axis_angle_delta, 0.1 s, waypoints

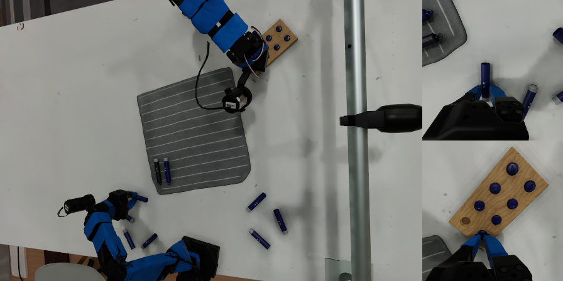R -150 -148 28, 0 0 -100, -99 14 0, 5. L 195 199 15, 2 -1 -100, 14 99 -1, 11. Camera -263 -25 665, 34 7 -94, -94 -1 -34

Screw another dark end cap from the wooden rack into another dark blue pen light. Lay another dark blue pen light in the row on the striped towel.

right position: 0.0 0.0 0.0; rotation: 0.10 0.08 -0.99 0.7; gripper: 0.0
left position: 0.0 0.0 0.0; rotation: 0.51 0.86 0.00 0.6; gripper: 0.0
